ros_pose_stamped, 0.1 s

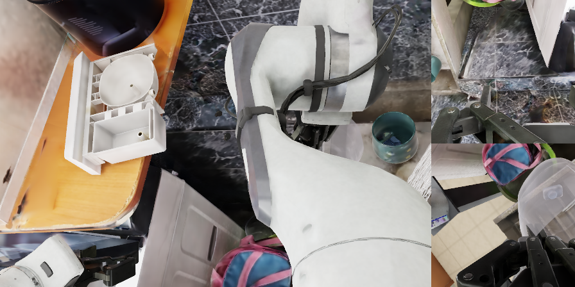R 454 -45 543, -29 27 -92, 72 -57 -40, 5. L 241 274 589, 46 1 -89, 1 100 2, 88. Camera 165 -197 1218, 39 41 -83, 17 -91 -37
right_pose: {position: {x: 0.4543, y: -0.0454, z: 0.5433}, orientation: {x: -0.882, y: -0.426, z: 0.076, w: 0.188}}
right_gripper: {position: 0.0048}
left_pose: {position: {x: 0.2408, y: 0.2736, z: 0.5893}, orientation: {x: 0.006, y: 0.972, z: 0.006, w: 0.236}}
left_gripper: {position: 0.0878}

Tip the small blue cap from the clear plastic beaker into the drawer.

right_pose: {position: {x: 0.4545, y: -0.0336, z: 0.6245}, orientation: {x: -0.870, y: -0.423, z: 0.040, w: 0.250}}
right_gripper: {position: 0.0002}
left_gripper: {position: 0.0884}
